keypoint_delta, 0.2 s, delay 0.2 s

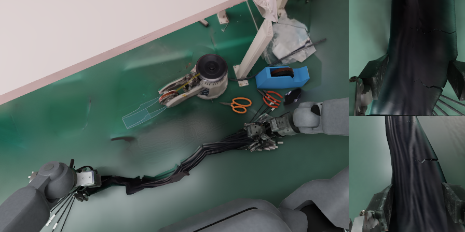R 250 1044 188, -58 81 -11, -18 0 98, 56. L -323 1047 21, 2 100 -2, 14 -2 -99, 63. Camera 1063, 0 96 27, 100 0 0

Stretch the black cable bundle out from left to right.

R503502502510503470499503533 L493499503501501480492497529
